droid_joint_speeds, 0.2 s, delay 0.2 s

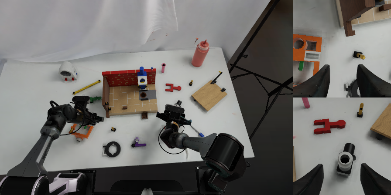R joints 56 103 -38 96 -49 -41, 314 -155 90, 77 -24 -59, -29 -96 2, 48. L joints -3 79 -47 -17 52 14, 260 237 141, 19 -23 -95, -15 -97 20, 34. Camera -7 -10 940, 42 0 -91, -3 -100 -1

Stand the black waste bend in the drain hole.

[0.01, 0.01, -0.01, 0.01, -0.01, 0.00, 0.52, 0.07, -0.10, 0.23, 0.11, -0.16, 0.15, 0.65]
